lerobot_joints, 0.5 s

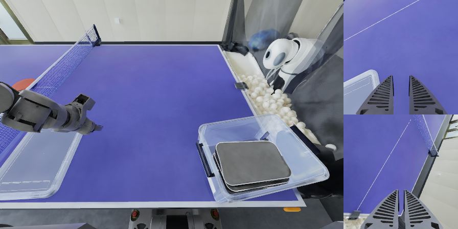R joints 82 -41 -108 -88 21 -12 63, 692 -83 579, 61 28 -74, 60 45 66, 13. L joints 74 72 -22 -133 -99 73 43, 438 374 127, 50 9 -86, -31 -91 -28, 42. Base. Head 0 49. Camera 50 25 650, 66 -1 -75, -1 -100 0
{"right_j1.pos": 82.4, "right_j2.pos": -41.4, "right_j3.pos": -107.5, "right_j4.pos": -87.9, "right_j5.pos": 21.4, "right_j6.pos": -11.9, "right_j7.pos": 62.6, "right_grip.pos": 11, "left_j1.pos": 73.5, "left_j2.pos": 71.5, "left_j3.pos": -22.5, "left_j4.pos": -132.8, "left_j5.pos": -99.3, "left_j6.pos": 72.8, "left_j7.pos": 43.5, "left_grip.pos": 35, "forward.pos": 0.0, "left.pos": 0.0, "turn_left.pos": 0.0, "pan.pos": -0.1, "tilt.pos": 48.5}

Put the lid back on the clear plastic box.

{"right_j1.pos": 82.4, "right_j2.pos": -41.4, "right_j3.pos": -107.5, "right_j4.pos": -87.9, "right_j5.pos": 21.4, "right_j6.pos": -11.9, "right_j7.pos": 62.6, "right_grip.pos": 11, "left_j1.pos": 99.7, "left_j2.pos": 57.3, "left_j3.pos": -34.8, "left_j4.pos": -137.9, "left_j5.pos": -78.7, "left_j6.pos": 63.9, "left_j7.pos": 45.4, "left_grip.pos": 34, "forward.pos": 0.0, "left.pos": 0.0, "turn_left.pos": 0.0, "pan.pos": -0.1, "tilt.pos": 48.5}
